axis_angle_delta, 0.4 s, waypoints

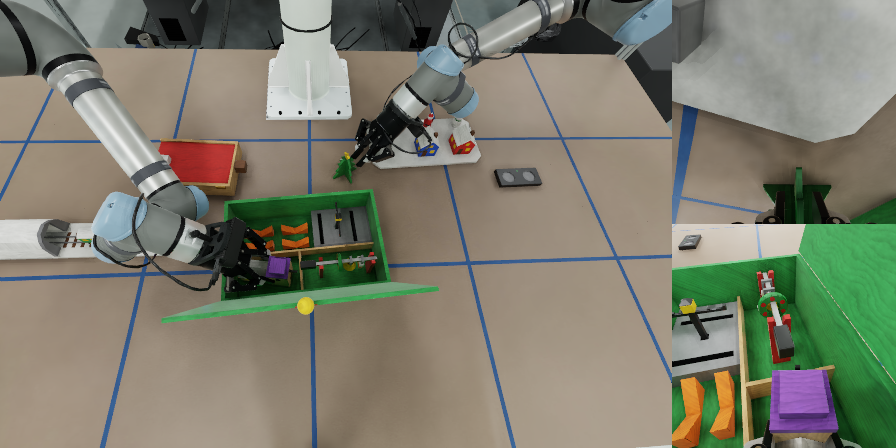R 617 -96 56, 11 68 -72, 99 -17 -1, 45. L 306 130 40, 28 -58 -77, 90 44 0, 26. Camera 804 7 707, -41 7 -91, 6 100 5

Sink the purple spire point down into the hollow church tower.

right position: 0.0 0.0 0.0; gripper: 0.5
left position: 0.9 -1.5 -2.1; rotation: -0.18 -0.27 0.95 0.1; gripper: 2.6
